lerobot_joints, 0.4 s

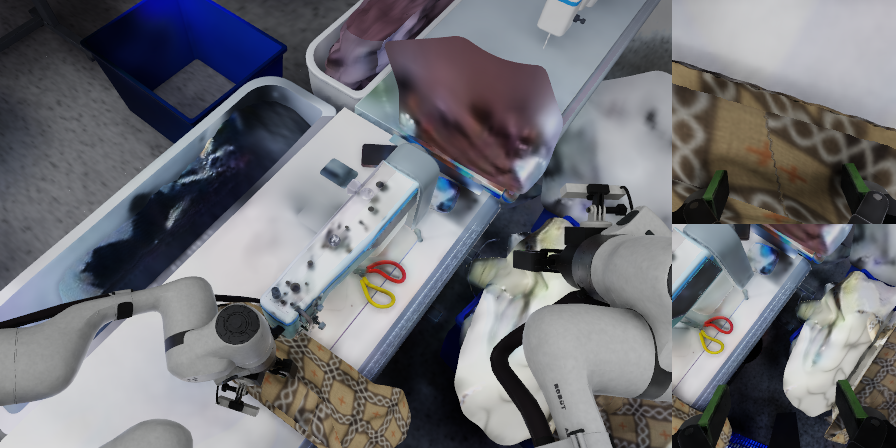R joints -4 -63 -8 -160 -2 127 -5, 351 -343 409, 51 1 -86, -3 -100 -2, 86. L joints -94 -67 101 -165 96 116 120, 280 165 23, 3 -1 -100, 28 96 0, 86. Camera -1 13 1161, 49 -1 -87, -3 -100 0
{"right_j1.pos": -4.0, "right_j2.pos": -63.5, "right_j3.pos": -7.7, "right_j4.pos": -160.4, "right_j5.pos": -2.4, "right_j6.pos": 127.3, "right_j7.pos": -4.7, "right_grip.pos": 100, "left_j1.pos": -93.6, "left_j2.pos": -66.8, "left_j3.pos": 101.0, "left_j4.pos": -165.3, "left_j5.pos": 96.0, "left_j6.pos": 116.0, "left_j7.pos": 119.7, "left_grip.pos": 100}

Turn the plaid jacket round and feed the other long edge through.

{"right_j1.pos": -4.0, "right_j2.pos": -63.5, "right_j3.pos": -7.7, "right_j4.pos": -160.4, "right_j5.pos": -2.4, "right_j6.pos": 127.3, "right_j7.pos": -4.7, "right_grip.pos": 100, "left_j1.pos": -98.1, "left_j2.pos": -66.9, "left_j3.pos": 102.9, "left_j4.pos": -166.6, "left_j5.pos": 96.8, "left_j6.pos": 115.4, "left_j7.pos": 113.6, "left_grip.pos": 100}
